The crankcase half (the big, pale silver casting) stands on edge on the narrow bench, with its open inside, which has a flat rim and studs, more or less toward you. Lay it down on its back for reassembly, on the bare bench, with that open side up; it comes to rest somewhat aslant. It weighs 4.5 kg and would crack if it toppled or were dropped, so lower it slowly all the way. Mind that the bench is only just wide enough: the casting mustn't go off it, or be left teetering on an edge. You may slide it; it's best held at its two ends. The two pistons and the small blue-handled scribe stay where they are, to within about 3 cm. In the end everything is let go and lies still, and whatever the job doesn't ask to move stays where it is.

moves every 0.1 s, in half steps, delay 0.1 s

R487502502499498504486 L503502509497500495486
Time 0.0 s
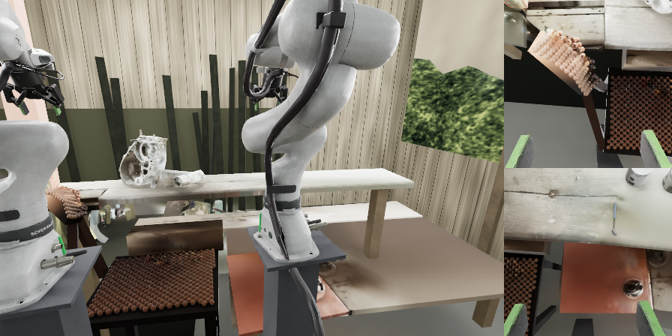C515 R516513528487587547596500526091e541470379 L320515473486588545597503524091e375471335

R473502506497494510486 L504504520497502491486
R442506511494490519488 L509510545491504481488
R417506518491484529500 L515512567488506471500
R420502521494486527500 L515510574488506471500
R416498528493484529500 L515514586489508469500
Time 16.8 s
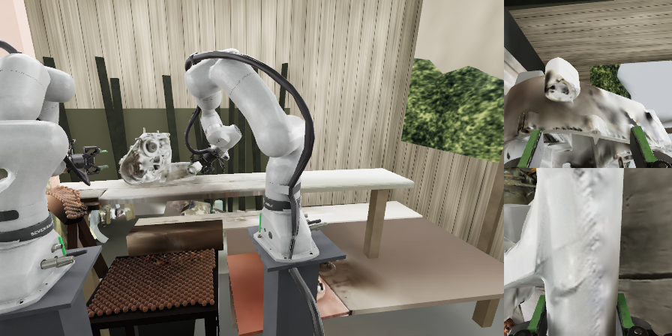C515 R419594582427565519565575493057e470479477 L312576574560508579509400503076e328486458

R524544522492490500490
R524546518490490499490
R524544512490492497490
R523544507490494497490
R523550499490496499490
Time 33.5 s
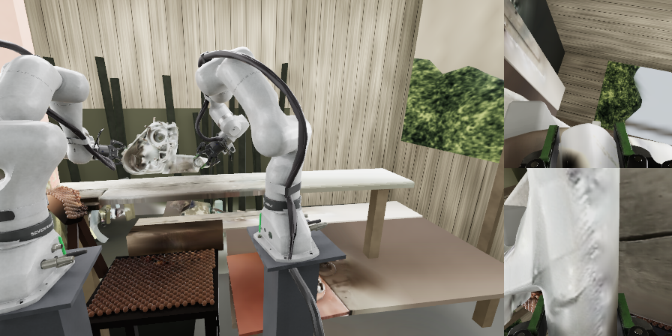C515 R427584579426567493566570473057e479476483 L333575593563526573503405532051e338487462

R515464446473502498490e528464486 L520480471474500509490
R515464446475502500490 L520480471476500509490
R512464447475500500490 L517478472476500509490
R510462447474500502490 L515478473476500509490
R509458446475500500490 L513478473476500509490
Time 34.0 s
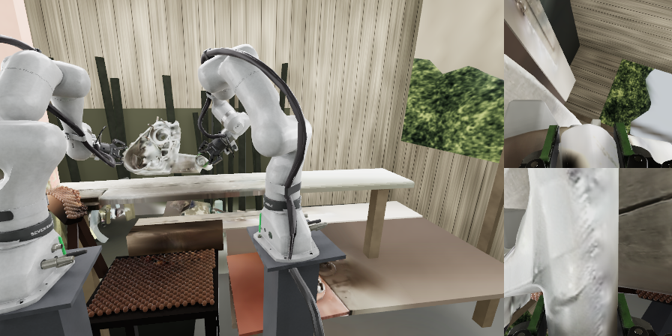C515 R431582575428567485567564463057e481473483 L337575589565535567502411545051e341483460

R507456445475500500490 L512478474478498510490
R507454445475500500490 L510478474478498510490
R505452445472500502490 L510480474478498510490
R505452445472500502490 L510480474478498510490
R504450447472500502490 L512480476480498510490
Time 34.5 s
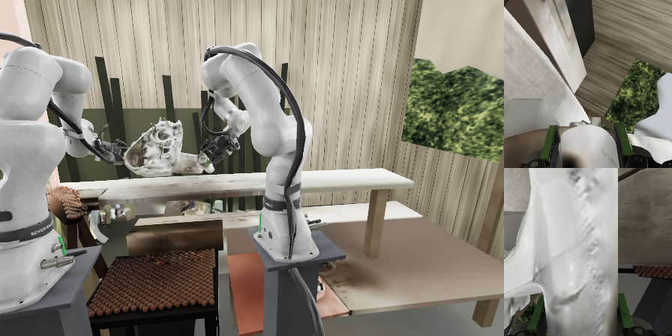C515 R434579570429567477569557455057e483472483 L340576585567543561501418557051e343480459

R503450449474500502490 L510480476480498510490
R503450451474500502490 L509480478480498510490
R503448451474500502490 L509480478480498510490
R502448453474500502490 L507480477480498510490
R500448452474500502490 L507480477480498510490
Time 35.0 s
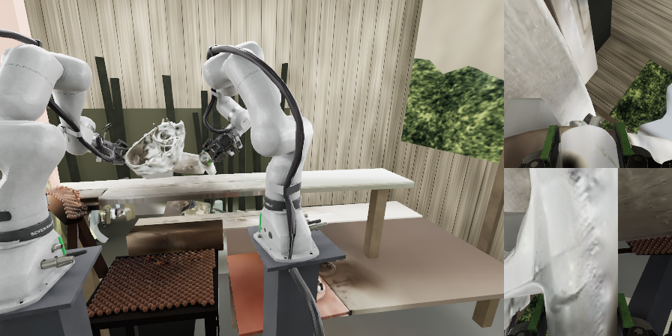C515 R438577565431565469569549448057e485471484 L343577581568549554500426567051e345478458

R500446454474500502490 L507480477482498511490
R499446456474500502490 L505480476482498511490
R499446458474500504490 L505480478482498511490
R497444457472500504490 L505480478482500511490
R496444459472500504490 L505480478482500511490
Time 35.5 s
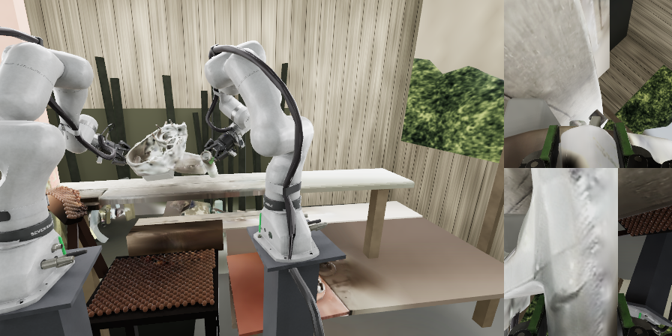C515 R441575561432562462570541441057e486471485 L347579576569555547499436577051e346477457

R496444459472498504490 L505480478484500510490
R495446461474498504490 L503482478486500510490
R493450462474498504490 L500482481488500511490
R490454465477498505490 L497480484492502512490
R487456467478498504490e516490501 L495478488492502512490
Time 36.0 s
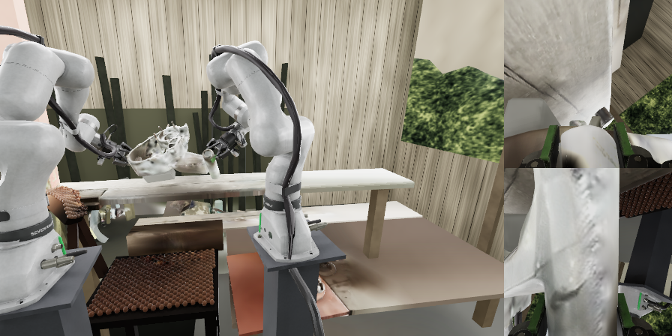C515 R444572558432559456570533437057e488471486 L350580572571558540497446584051e347476457

R487458469478498504490 L495478488494502513490
R487458469480498504490 L495478490494502513490
R487458469480498504490 L495476490496502513490
R484460470482498505490 L494474494500504515490
R482462471484498505490 L491474495502504515490
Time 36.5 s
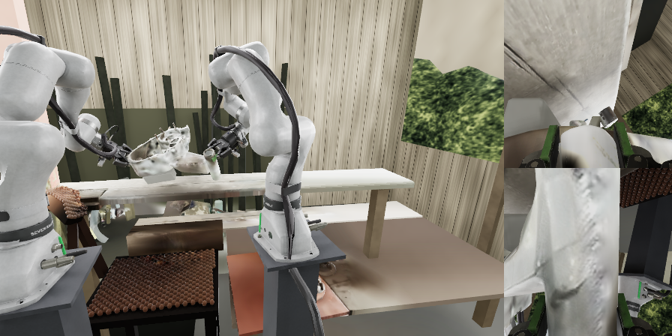C515 R446571557433557453570529435057e489471487 L351582570571560536496452588051e348476457

R479462473486498506490 L488472498503504516490
R479464474487498507490 L485472500505504516490
R478464476487498507490 L485472500506504514490
R478466476489498507490 L487472502508504515490
R482470478492498506490 L490476505508504515490
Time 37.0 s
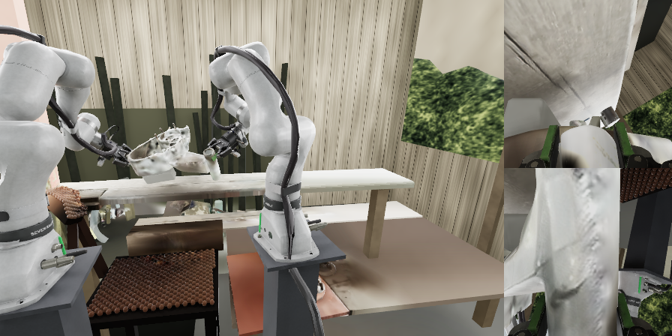C515 R445569556432555451570527434057e490471487 L351580569571562535497454589051e348475456

R485476481494498505490 L494484506508504513490
R487482481494498505490 L496494507508504513490
R491488482 L498500508507502511490
R490492484 L500506508507502511490
R492496487 L500506508506502508490
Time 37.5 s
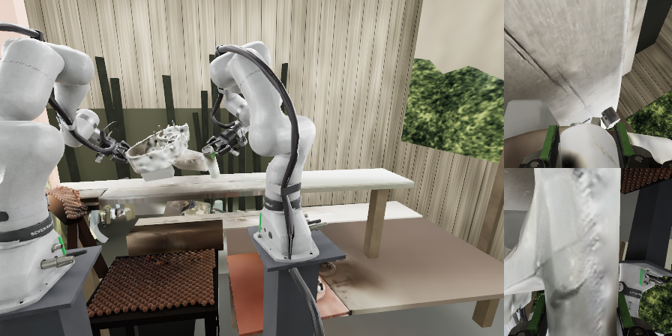C515 R444567555432553449570527434057e490470487 L350577569569563535498453588052e349473455

R493496489 L500506508506502508490
R493498489 L500504506505502506490
R494498492 L501502504505502506490
R494498492
R496498492
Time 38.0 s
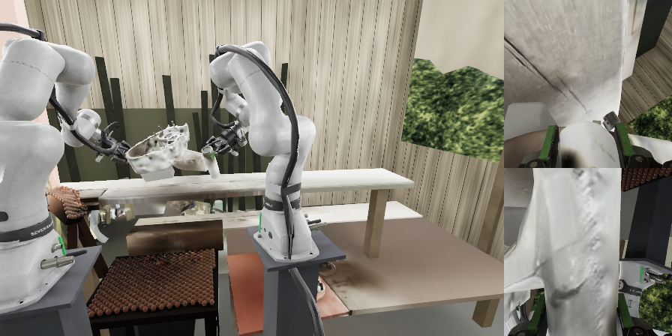C515 R444566555432552449570526433057e490470487 L350578570567564536500452587052e350473455

R494498492
R496498492
R496498492
R498498493
R497498495
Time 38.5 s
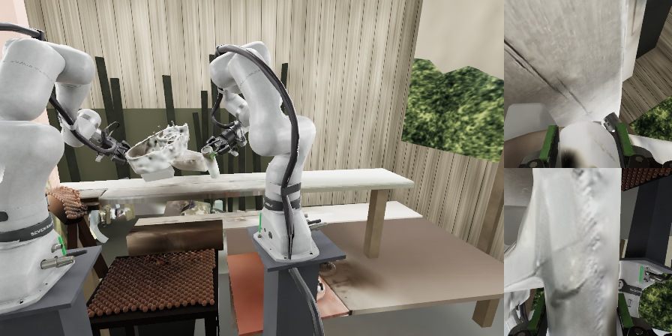C515 R443566554432552448570526434057e490470487 L349578570567565536501451587052e350473455

R497498495
R497498495
R497498495
R497498495
R497498497
R499498497
R499500497
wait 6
R499504497 L503506499
R499508497500500500490 L503512499498500499490
R499512497 L503518499496500499490
R498516499496500499490 L503522499494500498490
R499518502494500498490 L503528499492500498490
R499520504492500500490 L504532501490500497490
R500520508488500498490 L504538501487500496490
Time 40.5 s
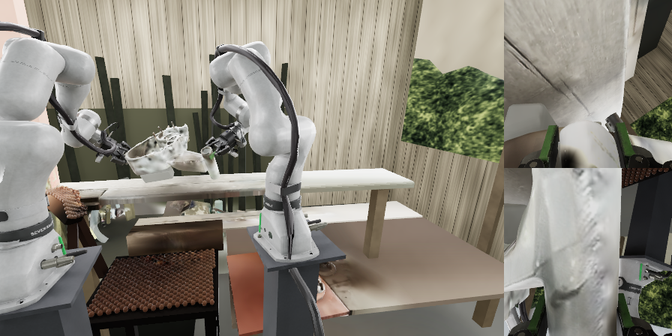C515 R443567552432551447570525433057e490471488 L349580569567565536501451587052e350473455

R498520512487500496490 L504542501483500495490
R499520516483500495490 L504544501479500493490
R498518520483500495490 L503542503477500493490
R499516525481500494490 L503542505475500492490
R498516527481500494490 L502540507475500492490
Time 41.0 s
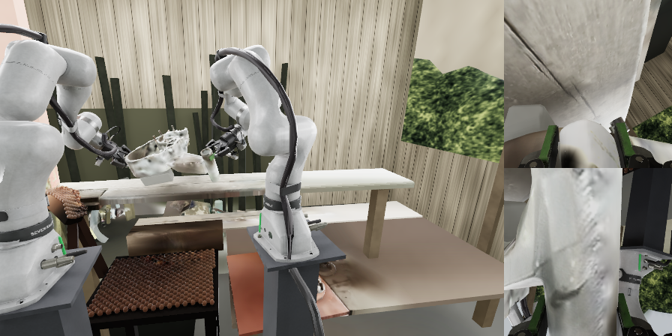C515 R444568551432546443570518431057e490474490 L350584567567568531500459591052e350475456

R496514526481500494490 L500538506474500490490
R494512525481500494490 L499536504474502490490
R494512525479500493490 L497534503474502490490
R492514525478500495490 L497534501474502490490
R492516525478500495490 L497534501473502492490
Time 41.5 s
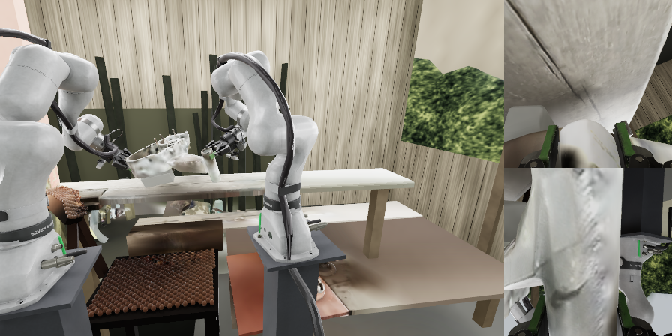C515 R444567553434542438571508430057e490478495 L351588566569569523498469595052e349479459

R493520523478500495490 L496536499473502492490
R493522523478500495490 L496538499473502492490
R493522523478500495490 L497538497473500492490
R493524523478500497490 L497540497471500491490
R493526523478500497490 L497540495471502491490
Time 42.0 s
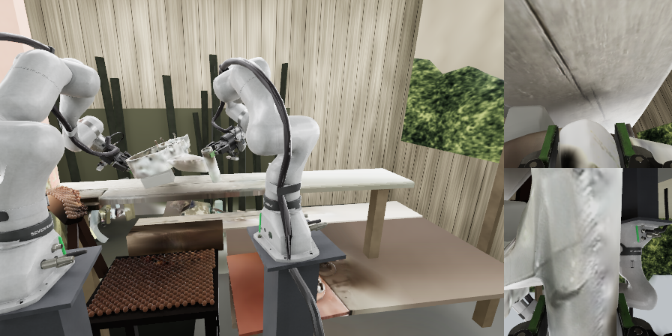C515 R444567555435537433571498430057e491483499 L351591565570569516497480598052e348483462

R492528520478500497490 L495540494471502491490
R492530520476500497490 L495540494471502491490
R492530520476500497490 L496542492471502491490
R492532520476500497490 L497542491471502491490
R492534518476500497490 L497542491471502491490
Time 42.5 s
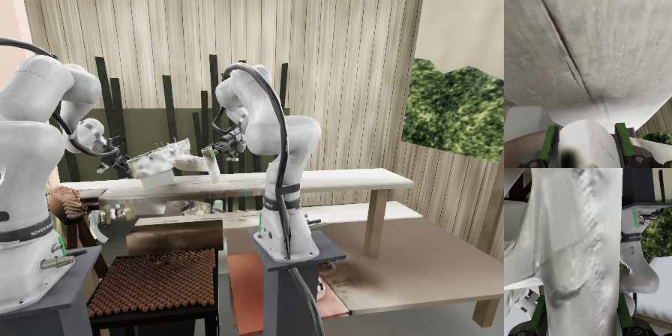C515 R443566557436531429571489431057e493489504 L351594565572569509497491600052e347488464

R492534518476500497490 L495542488469502490490
R492534518475500499490 L495540488469502490490
R493536517475500499490 L496538486469502492490
R493536517475500499490 L496536486469502492490
R493536515475500499490 L497536484469502492490
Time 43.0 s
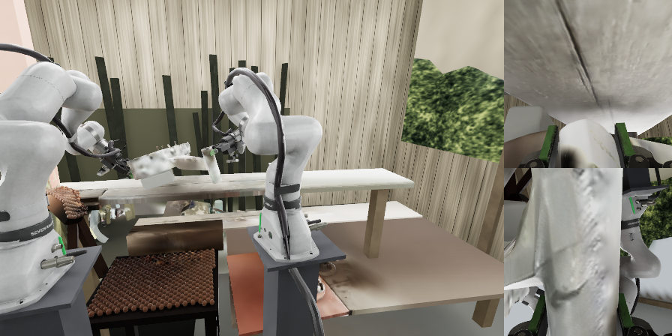C515 R443566559437524426571480432057e495496508 L352597564573568501497502600052e345494467

R493538515473500498490 L495536484469500492490
R493540515473500500490 L495536482469500492490
R493542515473500500490 L495536482469500492490
R493544515473500500490 L493536481467502492490
R494544513473502500490 L493534481466502494490
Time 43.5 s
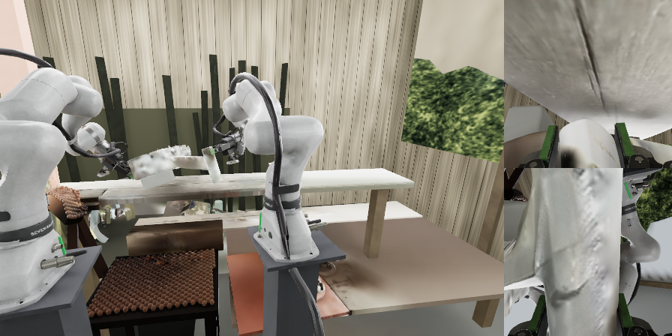C515 R443566562437517424570471435057e499503512 L352599562574567494496513599052e344499469

R494546513472502502490 L493534481466502494490
R495546511474500502490 L494530479468500494490
R495546509476500503490 L494530479470500495490
R494546506478500504490 L492528479472500495490
R494546505480500504490 L492526479474500496490
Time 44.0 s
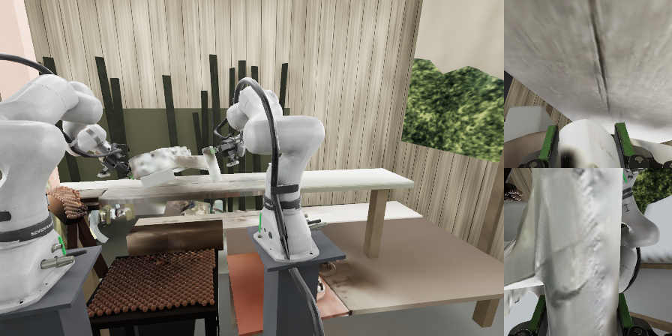C515 R443566564437510423570464438057e502511515 L352600562575565487497523597052e342505470

R494546500482500503490 L492526479476500495490
R494546498484500503490 L492526479478500495490
R493552496487500502490 L492534479481500494490
R494558494487502502490 L492540479483500495490
R494562492487502502490 L493544477483500495490
